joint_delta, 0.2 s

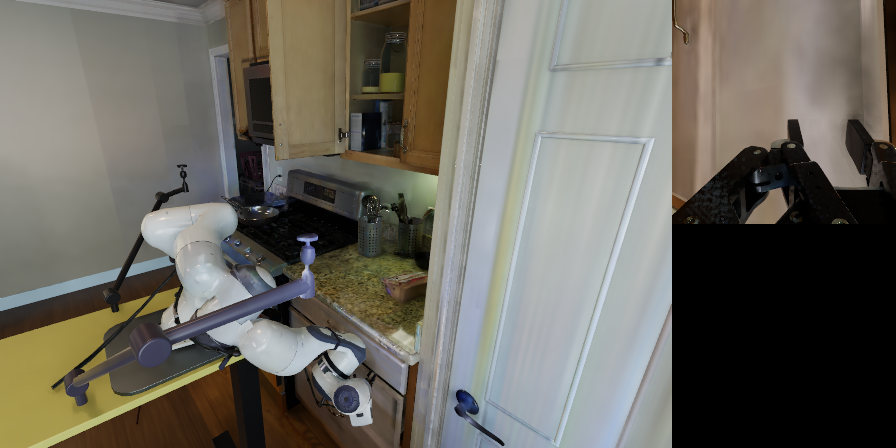R joints -102 100 39 -96 -7 160 -8, 424 -312 -232, 64 43 -64, 71 0 70, 38. Camera -232 -983 725, 57 74 -34, 79 -61 0

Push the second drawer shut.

R534503499522523498483499
